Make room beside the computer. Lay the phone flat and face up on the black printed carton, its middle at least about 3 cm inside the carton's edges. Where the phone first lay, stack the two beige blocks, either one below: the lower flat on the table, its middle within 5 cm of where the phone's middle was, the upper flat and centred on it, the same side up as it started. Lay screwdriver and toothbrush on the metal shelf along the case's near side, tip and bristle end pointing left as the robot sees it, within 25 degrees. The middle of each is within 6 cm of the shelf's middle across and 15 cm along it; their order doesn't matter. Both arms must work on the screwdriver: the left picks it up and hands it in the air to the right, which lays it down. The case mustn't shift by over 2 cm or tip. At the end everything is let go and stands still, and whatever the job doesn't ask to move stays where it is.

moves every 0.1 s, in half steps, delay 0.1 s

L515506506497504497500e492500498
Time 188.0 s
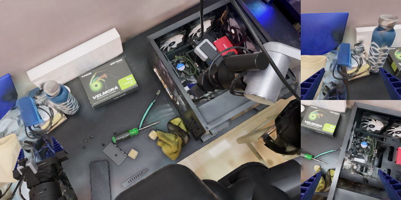C573 R539696333462584539572500569103e620636275 L407725285463526589592499539103e462718166

L558524515490516491500e471496493
L607546518477528484500e443490487
L639576501463534481500e421484486
L645596466452534485500e409474485
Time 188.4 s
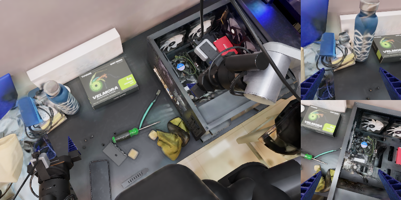C573 R539696333462584539572500569103e620636275 L427736287482545588597494523103e452716164

L631612422443528489500e407466487
L596608389440520494500e412460490
L557594376444514501500e424460493
L526568389457506507500e440464494
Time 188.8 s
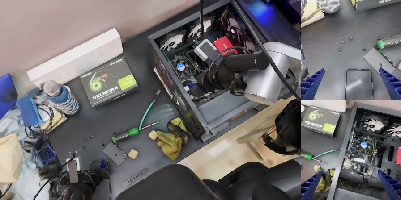C573 R539696333462584539572500569103e620636275 L447759265496578562599496511103e436710161

L509538426474502506500e464476496
L504512472489502502500e488492499
hold
hold
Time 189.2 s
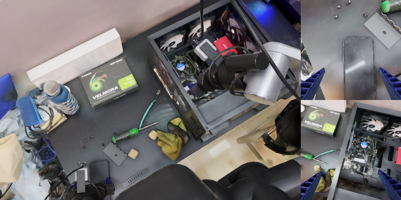C573 R539696333462584539572500569103e620636275 L448764256495585552599500511103e431706159

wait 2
L514512491506500501488
L527524482512500503488
L533546473507500497494
L523558479504500499500
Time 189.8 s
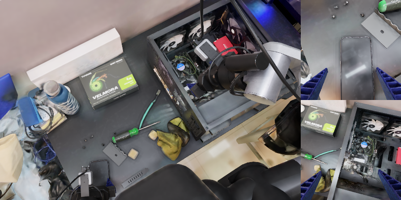C573 R539696333462584539572500569103e620636275 L452768254494581558599500510092e434705155

L511548486
L506536491
L500516498499498498460
L500506498499498498460
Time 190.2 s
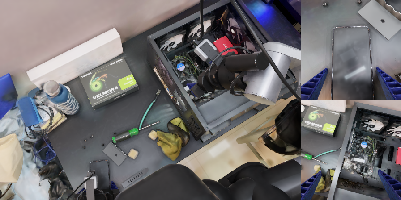C573 R539696333462584539572500569103e620636275 L453775252494581558599500511077e438705152

L500500500500500500460
L500500500500500500460
L500500500500500500460
L500500500500500500460
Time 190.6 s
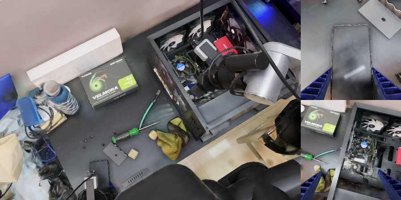C573 R539696333462584539572500569103e620636275 L453775252494581558599500511075e437705153

L495478513
L490454526
L483450545
L482462551
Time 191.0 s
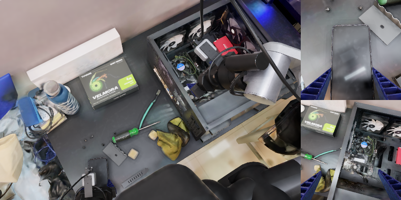C573 R539696333462584539572500569103e620636275 L451769257494582557599500511075e435707156

L488478534
L495492513
hold
hold
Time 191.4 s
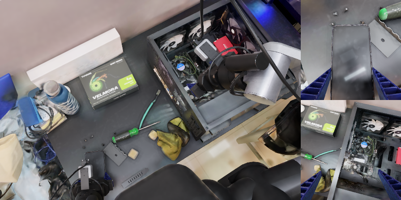C573 R539696333462584539572500569103e620636275 L450767261494581558599500511075e433708162

hold
L502490525
L503482550502502500490
L503470587502504500490
L502464605500506500490
L502458624504506501490
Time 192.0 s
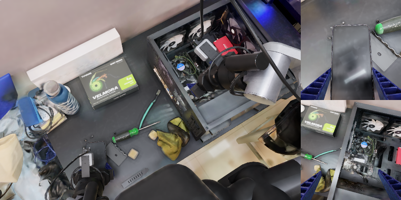C573 R539696333462584539572500569103e620636275 L451763273495582557600499509075e432712174

L501466621501504502490
L503474622502504500490
L502480624502506500490
L500488623
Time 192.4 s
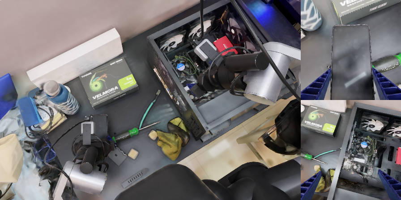C573 R539696333462584539572500569103e620636275 L452756301498581559600500504075e433712203

L500492623500504502490
L503498622500506500490
L500502623500504500490
L499504621500504500490e523432606
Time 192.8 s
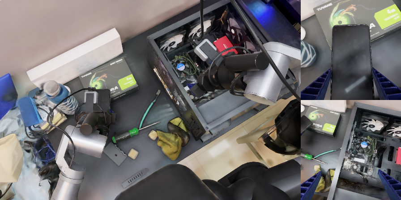C573 R539696333462584539572500569103e620636275 L453756328500581559600500500075e438705225

L501502619e529418607
L495520585499502504490
L498538553
L494544519
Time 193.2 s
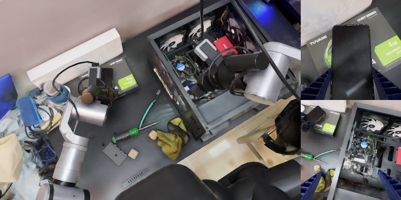C573 R539696333462584539572500569103e620636275 L454760347502580559600500497075e444693241

L495530505
L496516501498500500518e496488507
L500504500498500500518e490486506
L494502499500500502514
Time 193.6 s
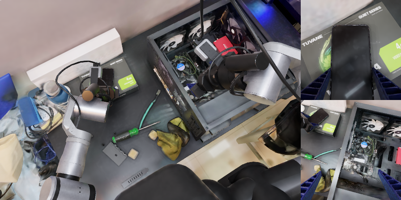C573 R539696333462584539572500569103e620636275 L455764347502581559600499497090e447691244

L494502499
L496502499
L495504497
L497502497
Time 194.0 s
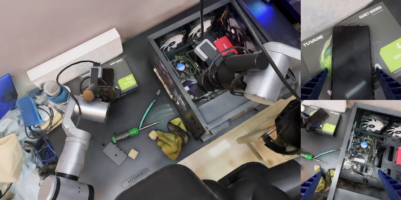C573 R539696333462584539572500569103e620636275 L454764348502581559600500497091e446690244

hold
hold
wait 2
L504472493500496500500
L507444487499494498500
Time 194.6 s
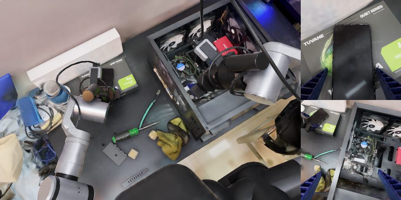C573 R539696333462584539572500569103e620636275 L454762346501581558600500500091e445691243

L525450471496472489500
L538468451492446480500
L548486443491442475500e502514490
L549490446491442475500e505508495
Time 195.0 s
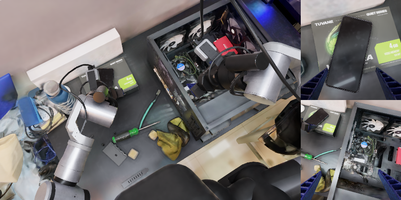C573 R539696333462584539572500569103e620636275 L460755337493585552593487534091e444694241

L538496443490442479500
L546496445491440477500
L544500442489440475466
L544502444491440475466e514506501
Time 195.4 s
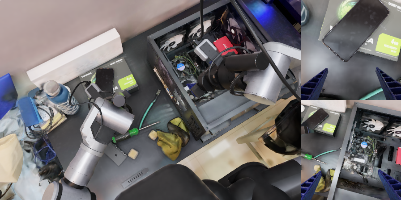C573 R539696333462584539572500569103e620636275 L467755324486591540564478573077e447697240

L542506442491438475480e508502500
L537504445490442479500
L544508444489442477500
Re500500500 L528504469493466486500e504502499
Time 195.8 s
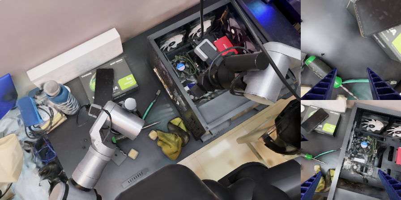C573 R539696333462584539572500569103e620636275 L474756313486595528525476594058e450699239

L526504467495466487500e494500499
L527506455494446482500
L540512444489442477500
L535508457492456480500
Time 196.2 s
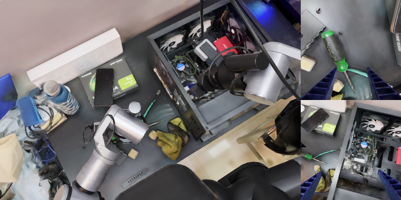C573 R539696333462584539572500569103e620636275 L481758303491598516481482597058e452701237

L525504471495468487500e487504493
L513500487497484493500e483494502
hold
hold
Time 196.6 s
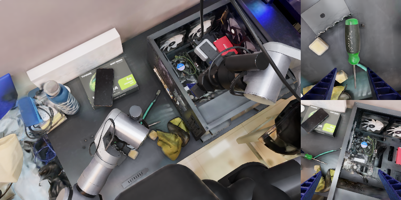C573 R539696333462584539572500569103e620636275 L485759299495599513467486593058e452703235

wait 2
L497518505506498501490
L496538507509496504490
L495558503507494504495
L496566507506496501500e481500494
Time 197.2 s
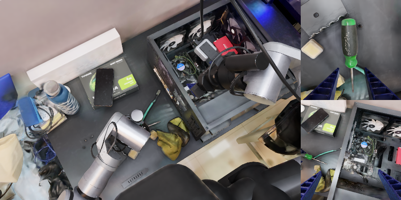C573 R539696333462584539572500569103e620636275 L484765301493598519465480592048e451705233

L493554503e476490505
L488536506
L497518503500500502460
L500506500500500502460
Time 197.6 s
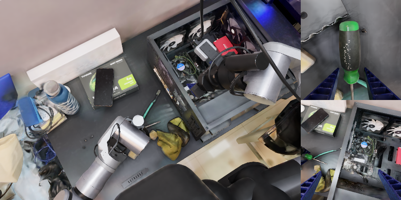C573 R539696333462584539572500569103e620636275 L483774302492598519465479591033e449704233

L504498501500500500467
L504498501500500498471
L504500501500500498471
L502500500500498500471
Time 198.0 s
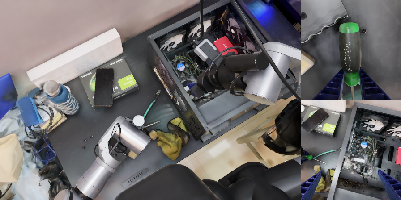C573 R539696333462584539572500569103e620636275 L483774302492598520465479591029e450704233

hold
Le495494505
Le493494504
L496500501
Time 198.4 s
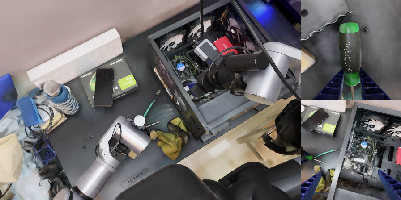C573 R539696333462584539572500569103e620636275 L484774302492598519464479591029e449704233

hold
hold
hold
hold
